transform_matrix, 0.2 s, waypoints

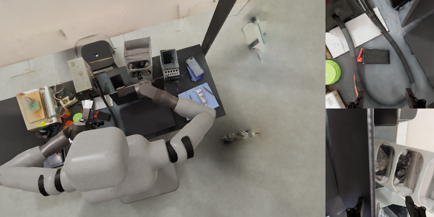R 444 -152 269, 50 3 -87, 86 6 50, 70. L 285 173 190, 31 -14 -94, -42 -91 0, 70. Camera 1 -172 1449, 20 -5 -98, -25 -97 0
right matrix: -0.066 0.864 0.499 0.444 0.998 0.059 0.030 -0.152 -0.003 0.500 -0.866 0.269; gripper: 0.070
left matrix: 0.853 -0.421 0.309 0.285 -0.395 -0.907 -0.143 0.173 0.341 0.000 -0.940 0.190; gripper: 0.070

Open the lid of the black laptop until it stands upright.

right matrix: -0.059 0.859 0.509 0.460 0.998 0.052 0.028 -0.153 -0.003 0.510 -0.860 0.272
left matrix: 0.854 -0.422 0.306 0.285 -0.398 -0.907 -0.140 0.174 0.337 -0.002 -0.942 0.190
